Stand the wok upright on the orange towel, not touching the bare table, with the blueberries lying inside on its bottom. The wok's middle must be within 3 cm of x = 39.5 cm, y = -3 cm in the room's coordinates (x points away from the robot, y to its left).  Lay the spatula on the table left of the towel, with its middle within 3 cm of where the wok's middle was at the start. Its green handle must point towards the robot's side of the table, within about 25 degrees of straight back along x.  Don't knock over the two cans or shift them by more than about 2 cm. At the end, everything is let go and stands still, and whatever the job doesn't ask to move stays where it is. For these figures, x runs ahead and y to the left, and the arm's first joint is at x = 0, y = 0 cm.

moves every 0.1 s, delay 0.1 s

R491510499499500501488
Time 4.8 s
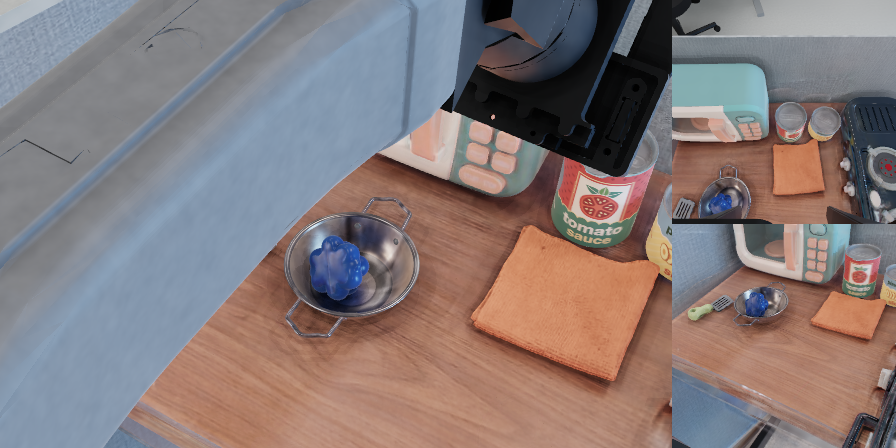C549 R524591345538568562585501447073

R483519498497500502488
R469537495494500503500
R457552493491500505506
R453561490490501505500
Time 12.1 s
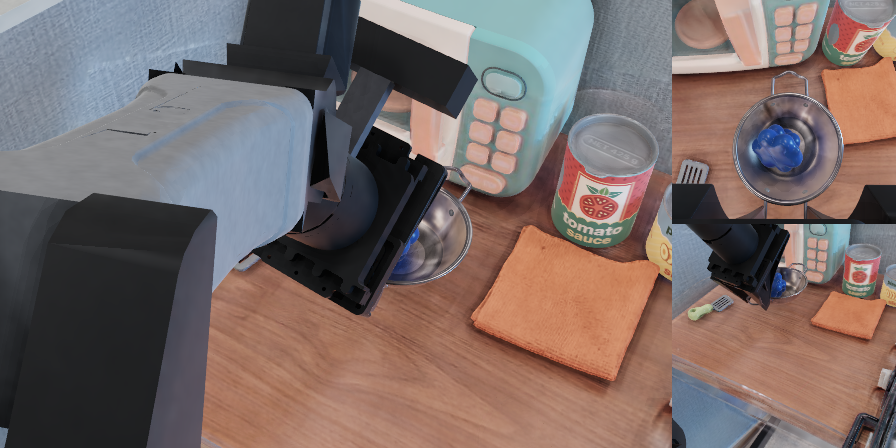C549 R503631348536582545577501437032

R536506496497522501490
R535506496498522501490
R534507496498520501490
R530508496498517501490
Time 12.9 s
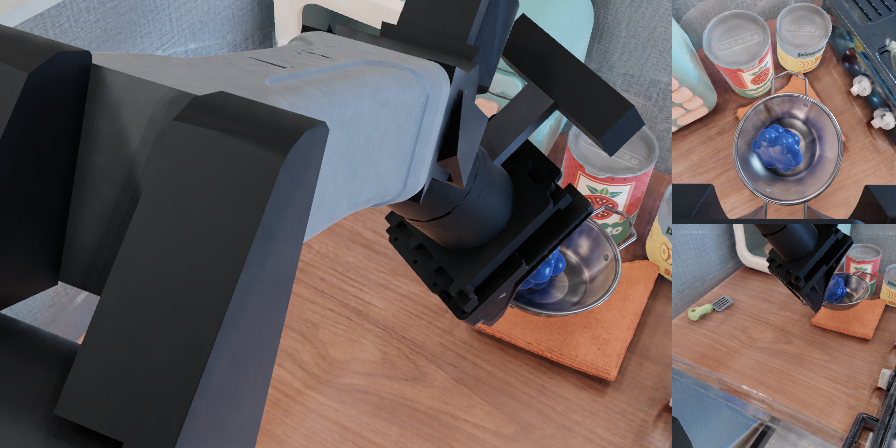C549 R522633346549582529552500414032

R507516501
R505515501
R502517500
R500519499498498501490
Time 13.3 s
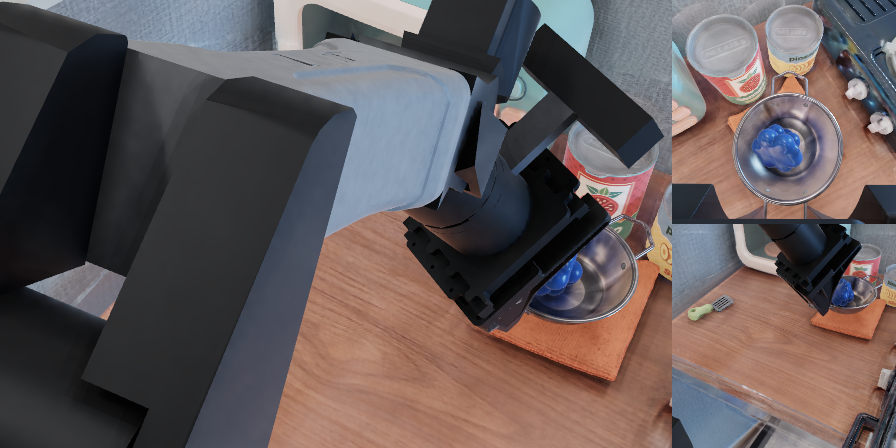C549 R524634347550582529550501413032

R498522497497498502490
R497521496496498502490
R497519495496498502490
R497516495497498502490
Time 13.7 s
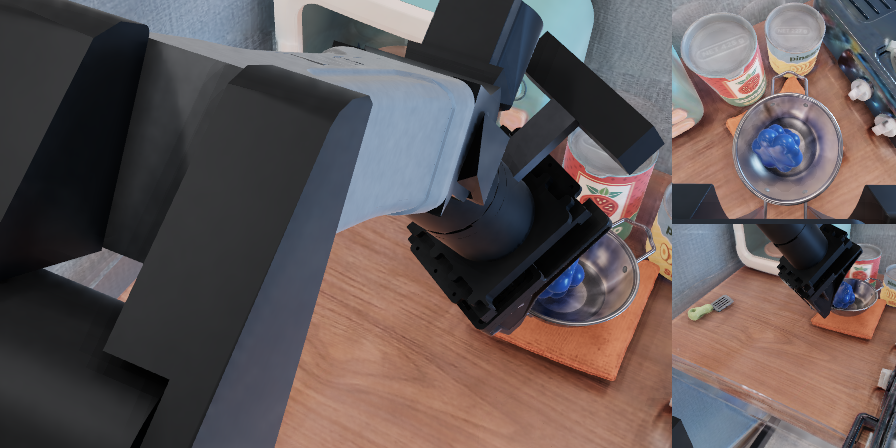C549 R524636347550582529550501413032

R497514495497498501490
R497514495497498502490
R497514495497498502490
R497512495497498502490
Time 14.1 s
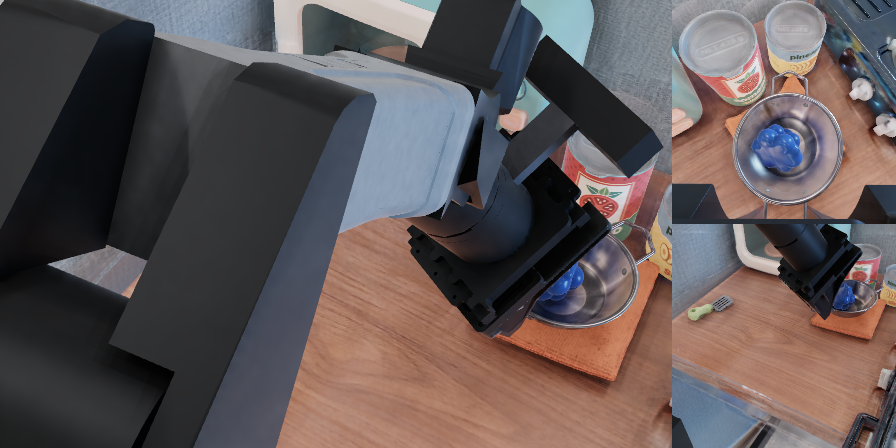C549 R524637347550582529550500413032

R497508497
R498503500
hold
hold
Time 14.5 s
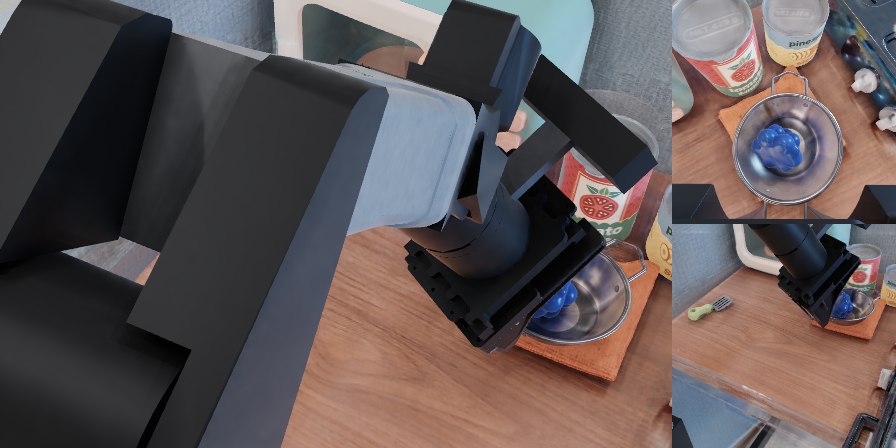C549 R524639346548583528551499414032

hold
hold
hold
R500500500500500500516
R500500500500500500516
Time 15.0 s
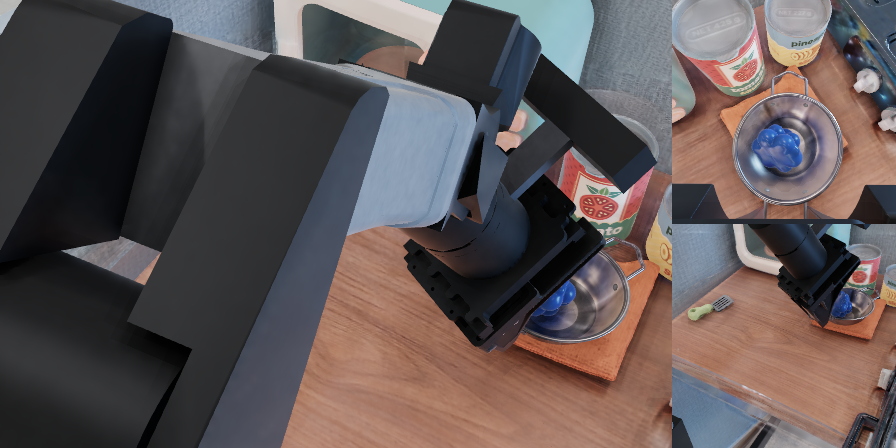C549 R524639346548583528551500414032

R500500500500500500516
hold
hold
hold
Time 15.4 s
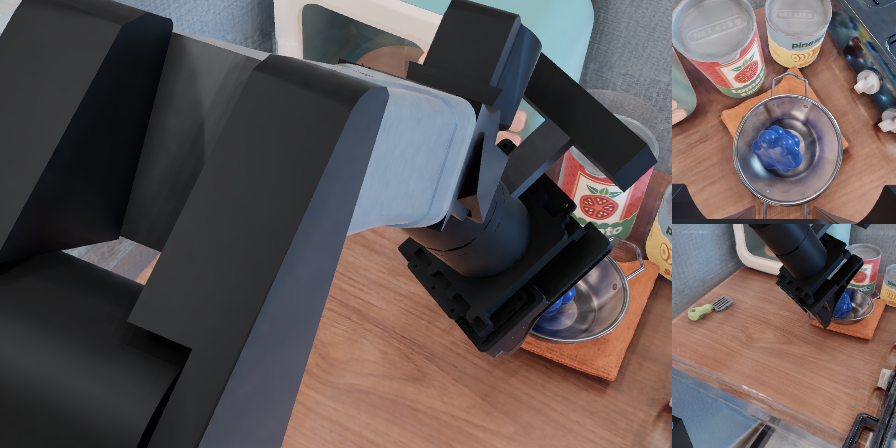C549 R524639346548583528551500414048

hold
R493490495
R487481491
R468474492501499501500
R451469495504498501500
R437478501506497503500
R432491501505499504500
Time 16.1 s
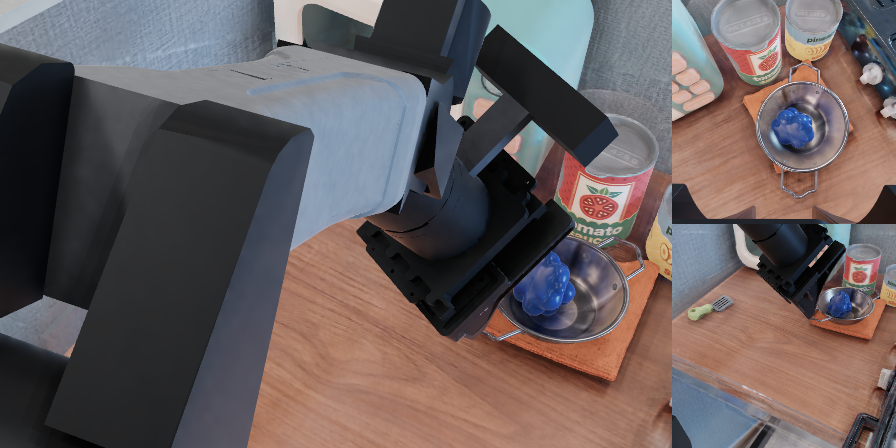C549 R511631348545582535557504418048

R433501500504501505500
R435504500504502505500
R437501503506502505500
R438499506507503505500
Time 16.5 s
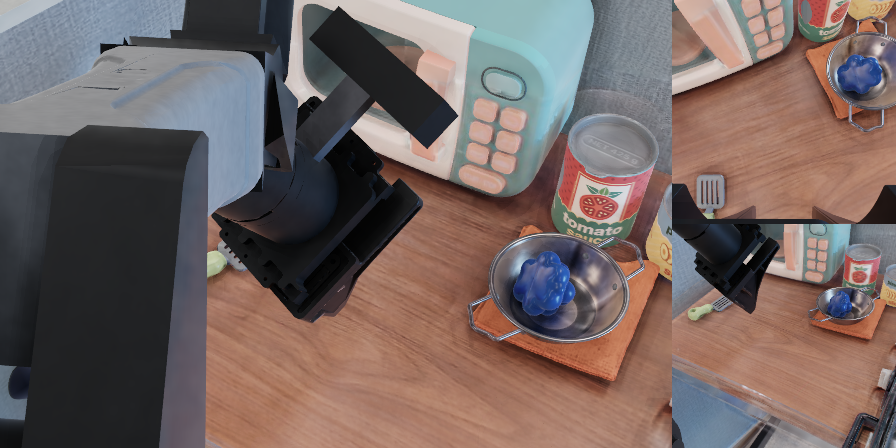C549 R488632350538583541562510423048

R446498506507503505500
R454499506506504504500
R468498506505505503500
R476495508505505502500
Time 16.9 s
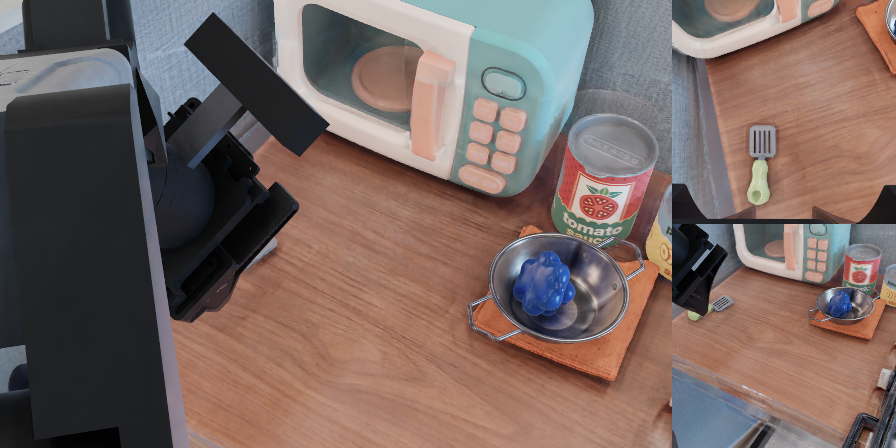C549 R471634352533583546564516425048

R487492508505505501500
R494491507504504500500
R499492505503504500500
R499493504502503500500
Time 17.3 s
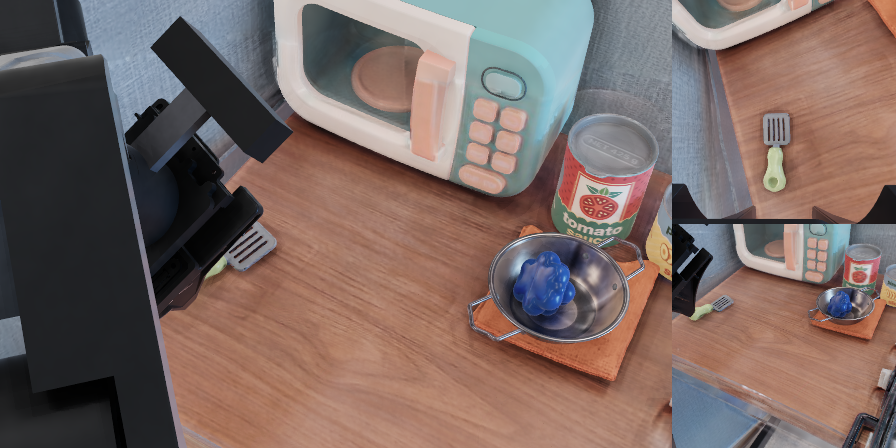C549 R468634353533582547562518424048

R499493504502502500500
R499493504502502499500
R499494504
R500496502
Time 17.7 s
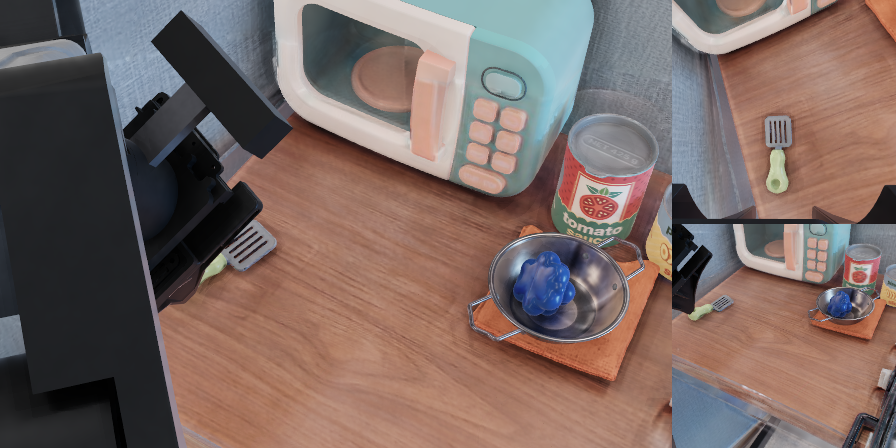C549 R468632354534581548561519423048

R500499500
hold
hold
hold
